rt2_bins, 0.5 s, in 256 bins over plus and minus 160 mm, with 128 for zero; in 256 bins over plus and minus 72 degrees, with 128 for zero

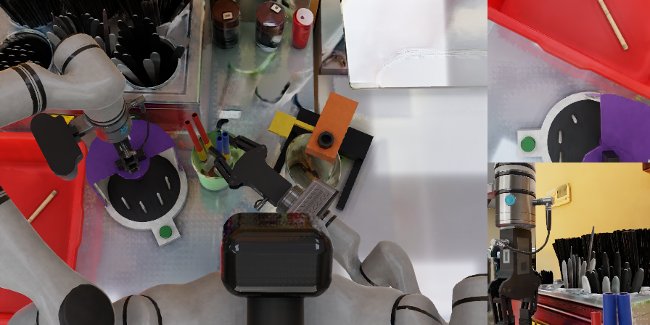R 321 72 198, 66 76 -1, 76 -66 -2, 27. L 306 231 189, 0 0 -100, 90 43 0, 29. Camera -62 38 1220, 33 0 -95, -1 -100 0

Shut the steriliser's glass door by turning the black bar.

0 128 129 117 128 128 128 160 128 128 121 128 128 128 138
